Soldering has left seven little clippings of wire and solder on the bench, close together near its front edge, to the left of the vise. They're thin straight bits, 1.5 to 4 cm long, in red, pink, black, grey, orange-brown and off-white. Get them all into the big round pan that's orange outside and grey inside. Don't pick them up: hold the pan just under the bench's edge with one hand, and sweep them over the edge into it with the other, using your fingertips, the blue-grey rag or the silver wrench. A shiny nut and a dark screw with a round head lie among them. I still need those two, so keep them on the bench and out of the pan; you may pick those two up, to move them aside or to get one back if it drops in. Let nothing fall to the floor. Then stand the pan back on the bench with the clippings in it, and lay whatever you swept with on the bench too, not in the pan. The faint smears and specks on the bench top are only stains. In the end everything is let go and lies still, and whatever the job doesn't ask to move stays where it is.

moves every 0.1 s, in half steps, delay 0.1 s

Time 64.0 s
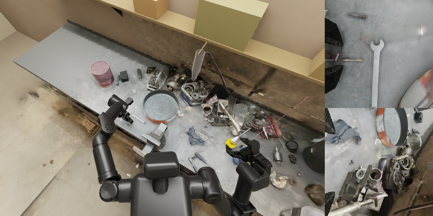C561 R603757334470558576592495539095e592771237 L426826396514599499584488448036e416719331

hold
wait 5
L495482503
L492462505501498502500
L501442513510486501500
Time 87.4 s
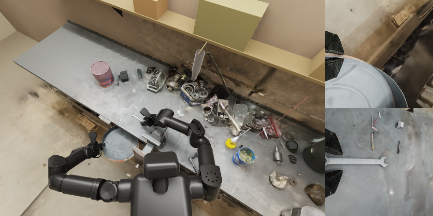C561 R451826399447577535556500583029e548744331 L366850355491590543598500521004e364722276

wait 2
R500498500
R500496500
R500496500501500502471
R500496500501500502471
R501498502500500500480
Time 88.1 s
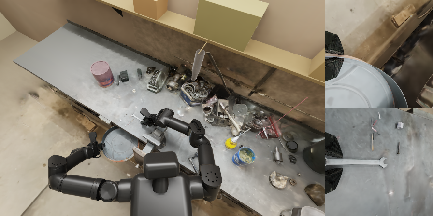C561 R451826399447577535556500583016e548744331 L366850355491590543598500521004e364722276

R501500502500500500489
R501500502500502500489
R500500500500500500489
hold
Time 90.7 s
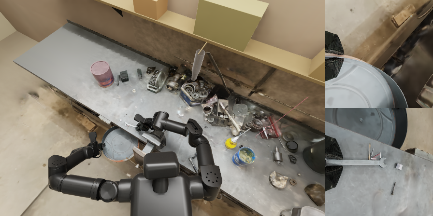C561 R439826384440577521533500594012e545743332 L366850355491590543598500521004e364722276

R495504484499486498490
R496504486499488498490
R495504484500486500490
R498504485500486500490
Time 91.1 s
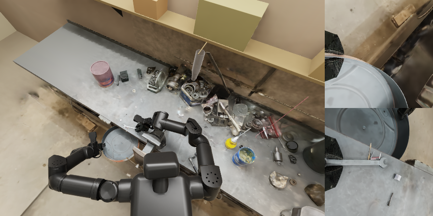C561 R438826381438577515523500597012e544741332 L366850355491590543598500521004e364722276

R500504486499488498490
R500504488499488498490
R500504488502488499490
R500504488502490499490
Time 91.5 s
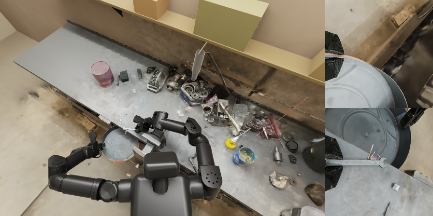C561 R437826378437577509514500599012e544740333 L366850355491590543598500521004e364722276

R500504488499492498490
R502504492499492498490
R502504492500492500490
R502504492500494500490
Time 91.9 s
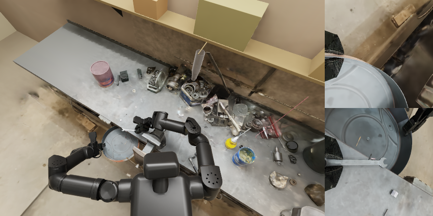C561 R437826376437577505508499600012e544740333 L366850355491590543598500521004e364722276

R502504492499494498490
R502504492
R501504494500496500490
R502504492500494500490
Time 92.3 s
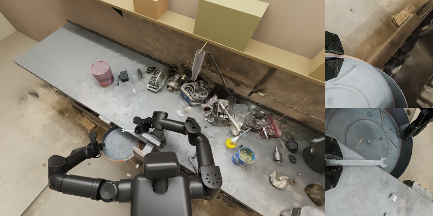C561 R437826375437577503504499600012e544739333 L366850355491590543598500521004e364722276

R502504492
R503504493499496498490
R505504492499494498490
R503504493e502512496
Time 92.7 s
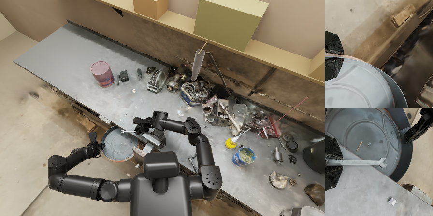C561 R437826374437577501501500600012e544739333 L366850355491590543598500521004e364722276

R503504493500496500490e501514494
R501504490498496501490
R502504492497494499490
R500504493
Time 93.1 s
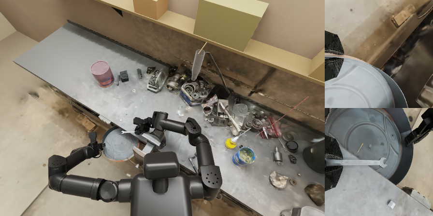C561 R437826373437577499497499600012e544740333 L366850355491590543598500521004e364722276

R501504497
R501504497
R501504497
R501504497
R502504499
R502504499
R502504499
R502504499
R503490501500502500490
R504476502500504500490
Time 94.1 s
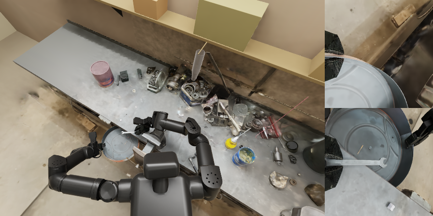C561 R437826373437577498496500600012e544740333 L366850355491590543598500521004e364722276

R502478515500512500490
R498482527501518502490
R499490524499518503490
R498494515499512503490
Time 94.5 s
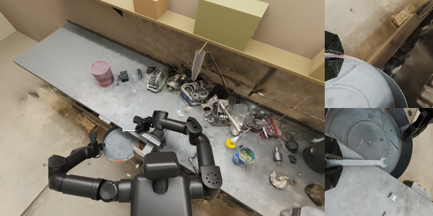C561 R438823376438578504505500600012e545739333 L366850355491590543598500521004e364722276

R502496515499512503490
R503496517498514501490
R505494516498514501490
R502492515501512502490
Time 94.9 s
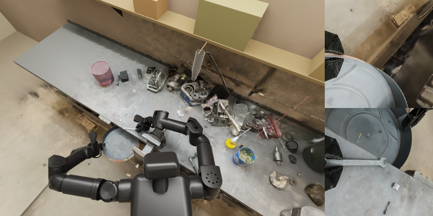C561 R439824379438578509515500599012e545740333 L366850355491590543598500521004e364722276

R500494512501510502490
R500496507499506503490
R500496507499506503490
R502496511499508503490
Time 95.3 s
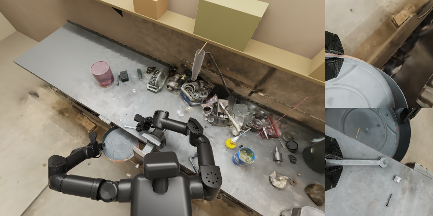C561 R440824381439578514521499598012e546741333 L366850355491590543598500521004e364722276

R503496508498508501490
R503496508498508501490
R500496507499506503490
R500496507499506503490
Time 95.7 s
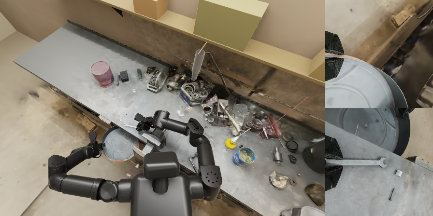C561 R441824383440578516526500597012e546742332 L366850355491590543598500521004e364722276

R500496507
R499494506501504502490
R500498504
R498498501498502501490
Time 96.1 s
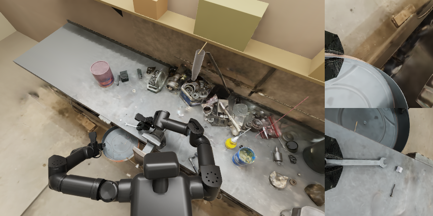C561 R441824384440578519529499596012e546742332 L366850355491590543598500521004e364722276

R499500503
R498498504499504503490
R498498504
R497498502
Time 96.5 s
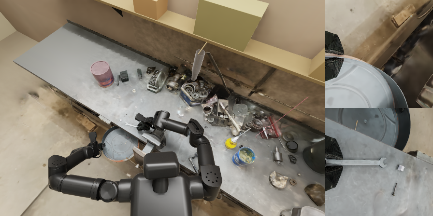C561 R442825384440578519530500595012e546743332 L366850355491590543598500521004e364722276

R498500504500502500490
R499500506
R499502503500504500490
hold
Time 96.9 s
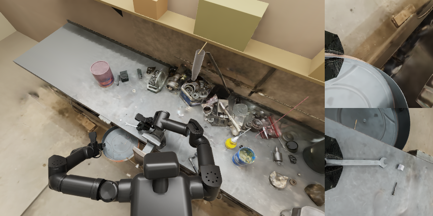C561 R442826385440578520531499595012e546743332 L366850355491590543598500521004e364722276

hold
hold
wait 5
R501500502500500500514
R501500502500500500514
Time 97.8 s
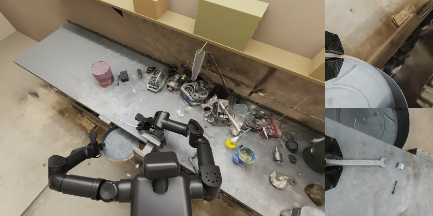C561 R441826385440578521532499595013e546744331 L366850355491590543598500521004e364722276

R501500502500500500511
R501498502500500500505
hold
hold
